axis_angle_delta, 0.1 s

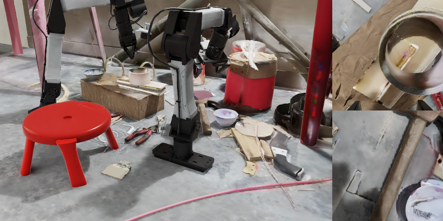R 281 -249 212, 25 38 -89, 82 -57 -1, 87. L 278 92 238, 17 -13 -98, -77 -64 -5, 40. Camera -866 -771 603, 78 48 -40, 52 -85 0

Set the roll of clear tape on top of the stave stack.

right position: 0.0 0.0 0.0; gripper: 8.8
left position: -2.4 2.8 1.9; rotation: -0.70 -0.70 0.13 1.4; gripper: 4.0
